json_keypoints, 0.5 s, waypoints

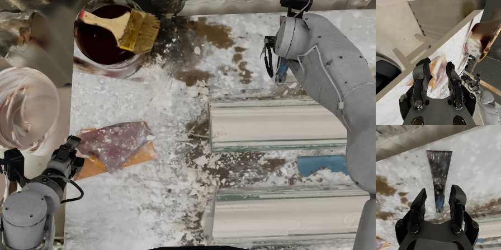R 614 -265 26, 34 -7 -94, -24 -97 -1, 57. L 381 246 27, 68 -19 -71, 67 -23 71, 37. Camera 210 -12 1086, 20 -1 -98, -3 -100 0
{"right": {"points": [573.8, -256.3, 138.3, 623.2, -227.4, 26.0, 605.0, -302.6, 25.2]}, "left": {"points": [299.5, 268.7, 112.2, 400.2, 239.7, 47.3, 362.1, 252.5, 7.3]}}

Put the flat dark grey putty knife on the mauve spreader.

{"right": {"points": [573.4, -256.4, 137.5, 622.8, -226.9, 25.1, 604.4, -303.1, 24.4]}, "left": {"points": [274.3, 295.9, 138.6, 370.0, 267.5, 66.0, 328.1, 280.9, 28.5]}}
